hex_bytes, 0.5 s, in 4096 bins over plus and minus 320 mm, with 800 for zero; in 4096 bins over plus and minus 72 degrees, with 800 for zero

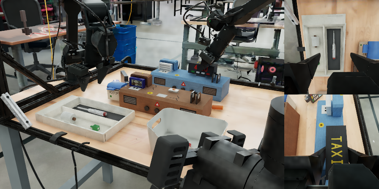R 254 320 1065, -42 86 27, 54 0 84, 46. L -173 311 845, -16 98 8, 49 0 87, 79. Camera 426, 0 38 92, 100 1 0

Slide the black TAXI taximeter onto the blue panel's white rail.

8467FF82F800800800FFF800800800800800800000
